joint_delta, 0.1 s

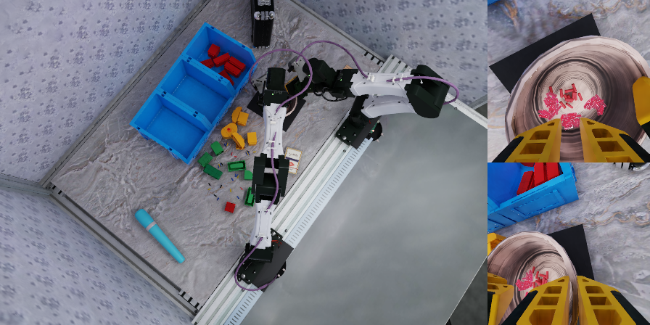R joints 12 60 19 -5 -2 24, 273 -238 65, 67 18 -72, -7 -95 -31, 6. L joints -59 133 115 -53 3 -37, 275 -150 67, 12 -30 -95, -38 -90 24, 17. Camera 87 285 1290, 11 -16 -98, -79 -61 1

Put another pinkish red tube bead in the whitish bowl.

R502499499501500500495 L534327300520516504499
